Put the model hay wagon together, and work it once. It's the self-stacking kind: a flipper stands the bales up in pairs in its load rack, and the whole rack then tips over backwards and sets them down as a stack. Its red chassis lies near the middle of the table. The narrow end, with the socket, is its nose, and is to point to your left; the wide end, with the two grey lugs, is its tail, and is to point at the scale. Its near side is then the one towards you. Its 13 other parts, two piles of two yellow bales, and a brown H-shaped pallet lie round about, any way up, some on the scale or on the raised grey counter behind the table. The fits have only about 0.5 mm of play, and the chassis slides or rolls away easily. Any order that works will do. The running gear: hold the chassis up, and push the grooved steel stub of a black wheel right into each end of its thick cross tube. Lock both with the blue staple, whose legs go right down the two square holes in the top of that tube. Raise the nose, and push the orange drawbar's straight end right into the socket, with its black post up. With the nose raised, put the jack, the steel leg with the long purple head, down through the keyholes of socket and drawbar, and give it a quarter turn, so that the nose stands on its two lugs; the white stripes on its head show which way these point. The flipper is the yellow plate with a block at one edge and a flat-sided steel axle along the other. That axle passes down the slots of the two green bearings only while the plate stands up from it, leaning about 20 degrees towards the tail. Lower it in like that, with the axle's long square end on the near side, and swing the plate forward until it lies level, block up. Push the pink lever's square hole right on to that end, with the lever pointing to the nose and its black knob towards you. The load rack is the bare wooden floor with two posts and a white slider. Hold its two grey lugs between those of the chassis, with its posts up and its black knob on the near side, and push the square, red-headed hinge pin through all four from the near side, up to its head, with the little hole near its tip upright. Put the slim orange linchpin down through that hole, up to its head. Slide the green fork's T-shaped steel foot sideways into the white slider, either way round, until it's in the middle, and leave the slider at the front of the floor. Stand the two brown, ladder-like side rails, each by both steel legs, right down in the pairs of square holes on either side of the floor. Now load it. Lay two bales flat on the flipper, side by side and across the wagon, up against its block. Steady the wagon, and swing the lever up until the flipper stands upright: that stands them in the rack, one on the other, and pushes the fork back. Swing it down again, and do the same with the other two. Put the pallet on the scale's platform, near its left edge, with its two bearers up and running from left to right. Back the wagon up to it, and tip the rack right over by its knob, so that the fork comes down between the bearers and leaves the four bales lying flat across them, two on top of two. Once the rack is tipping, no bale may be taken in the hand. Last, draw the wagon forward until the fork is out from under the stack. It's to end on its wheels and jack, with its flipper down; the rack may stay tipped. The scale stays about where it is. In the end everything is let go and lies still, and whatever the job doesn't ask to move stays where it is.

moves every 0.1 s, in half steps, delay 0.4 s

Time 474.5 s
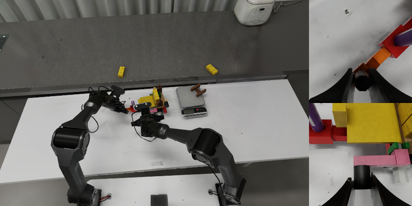C558 R486720368494580560597490523018 L450718381521592532585500447016

R498500498500500500510 L500500500500500500510
R498498498
R498494498
R498494498
R498494498
R498496498
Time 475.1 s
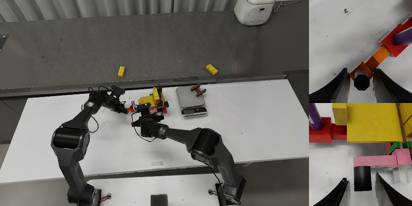C558 R487721368495580560597489523030 L450718381521592532584499446028

R498496498
R498496498
R498496498
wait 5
R500484492 L496482498
R501468484 L490466492
R501452478 L487448485
R501446474 L485434481
R517434485498500498500 L484428493504492500500
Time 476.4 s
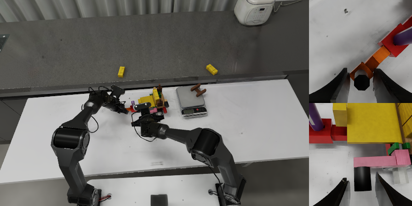C558 R486720368494580560597490523030 L450718381521592532584499446028

R530426497496502498500 L486430505506488500500
R545428512496502496500 L488444535510482500500
R561436525494502496500 L491458558514478499500
R567446531494502494500 L495468572516474499500
R568456535492500494500 L496478580516472497500
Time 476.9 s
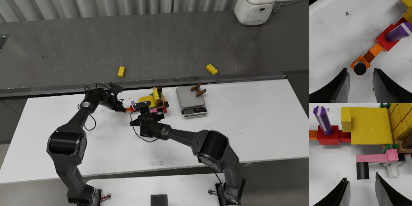C558 R487707364493580559597491524030 L449708379520592534585501448028

R568460537492498494500 L498480586520474495500
R566466535492496496500 L500478586522476495500
R566470535492494496500 L498472590524476493522
R566474537490492496500 L498466592528474491522
R560480535492492496500 L496464586528476493510
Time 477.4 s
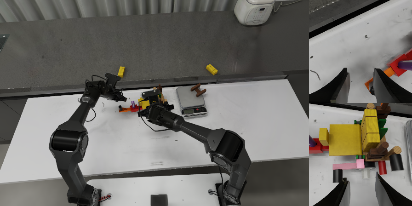C558 R500694369496583556597490522030 L448702392514588545593504463028

R560484535492490498500 L496460588530478491500
R560486537492490498500 L494456594533478490500
R550490534492490500500 L494456582530482491500
R552496537492488500500 L493464568526486493500
R558500541490486502500 L493468558524490495500
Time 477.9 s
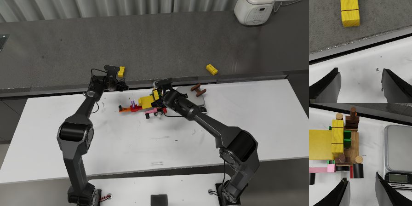C558 R513688375497586551596488526030 L447700407510582557598503478049

R544504536492488502500 L496468546522494497500
R546508538494486504500 L494464532518496501500
R548514544494484504500 L495458522516498501500
R538514540494486504500 L495454518516500501500
R540522544494486506500 L497454516516500501500
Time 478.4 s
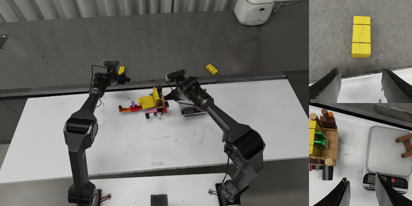C558 R528685382495590544593488534030 L447702420508575566599499490049

R544530546494486506500 L497454514516500503500
R538530544494488506500 L497454514516500501500
R540536546496488508540 L497458512512500501500
R542540550496486510540 L498464508510500500500
R540540550495486512540 L498472504508500500500
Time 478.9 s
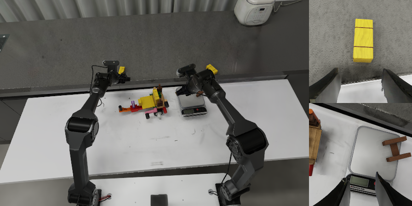C558 R539686388491591540590490543030 L446702421507574567600499490049

R542546552497488512523 L498484502
R542550550497488512510
R544554552499490514500 L498504498
R538556550501492514500 L500506498
R528552545503494514500 L500506498
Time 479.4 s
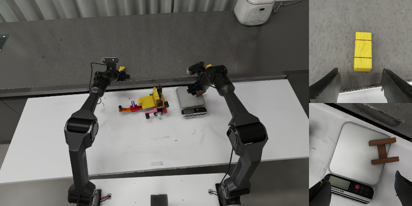C558 R551692395488593534586493551085 L446696423507570571600500490049

R518544541503496514500 L500506498
R512534537503498514500 L500506498
R508526532505500514500 L500504498
R501516528505502512500
R497516524505504512500
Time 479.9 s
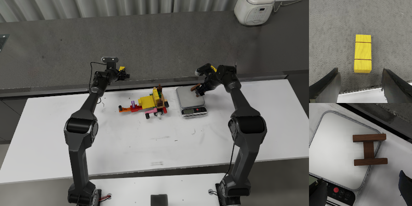C558 R561703401483594530582497558087 L446696423507570571600500490049

R493516522505504512500
R493518522505504512500
R493520520503504512500
R493522518501504512500
R493522518501506512500
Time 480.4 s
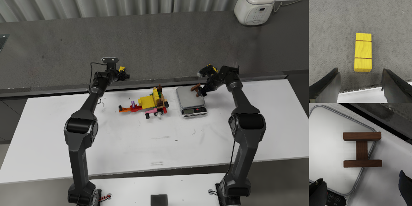C558 R564707403481594529580497560087 L446697423507570571600500490049

R493516516503506512500
R491508516505506512500
R491504514503506512500
R489504512503506512500
R489504512503506512500
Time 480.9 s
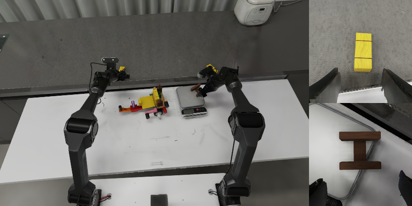C558 R564710404481594529580498560087 L446697423507570571600500490049

R489504512503506512500
R492504510502504510500
R494506506500502506500
R496502504
R498498504
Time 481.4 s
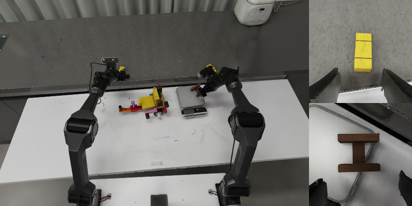C558 R564711406479593530581499559087 L446697423507570571600500490049

R500496502
R500494502
R500496502
R500496502
hold
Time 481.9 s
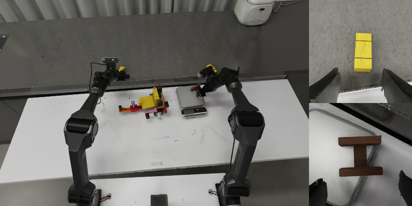C558 R563712406477593530581501558087 L446697423507570571600500490049

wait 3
R496514502 L504514508
R492526506 L505524514498502502500
R492530506 L507528516
R490534504 L507532518
R486532499 L507530516
R486530499 L509526516
R486524499 L509520514
R486522499 L509518514
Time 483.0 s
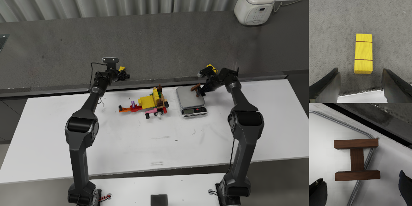C558 R564714408478592531582500557087 L446699424506570571600501490049

R488522499 L509518514
R488524499 L509518516
R488520497 L509514512
R488514495 L508510508
R488510493 L508506506
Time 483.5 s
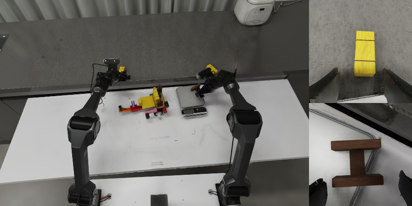C558 R563718409478592531582500557087 L446703426506571570600501490049

R490508494 L508504504
R490508494498498500471 L508504504502502500472
R492504496498498500471 L508504504502502500472
R496502498500498500485 L508504504500502500486
R498502498500500500493 L504506502500502500495
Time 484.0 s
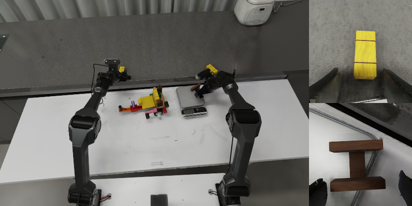C558 R562720409477592531582501557087 L446704427506571570600501490049

R498502498500500500493 L504506500498502500495
R498502498500500500493 L502506498498502500495
L502504498498500500505
L502504498
L500504498
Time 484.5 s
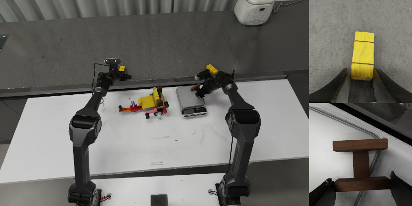C558 R561720408477592531582501558066 L447704428507570571599501490028

L500504498
L500504498
L500504498
L500504498
L500504498
L500504498
L500504498
L500504498
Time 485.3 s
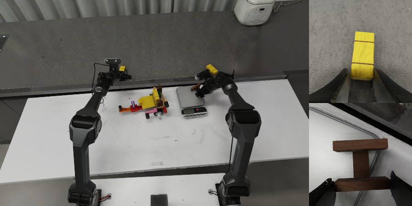C558 R561720408477592531582501558066 L447704428507570571599501489028

L500504498
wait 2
R500486498 L502486496
R500470498498502500490 L504470496
R490464492496506500490 L519458483496498500500
R484458489496512498504 L533446474496498498500
R479458489498514498500 L548442460498494498500
R478458493502516498490 L556438453498492496500
R482460495504516498490 L554440453500490496500
R484464493504518498504 L549452446500488498500
R484466493506520496500 L545462440498486500500
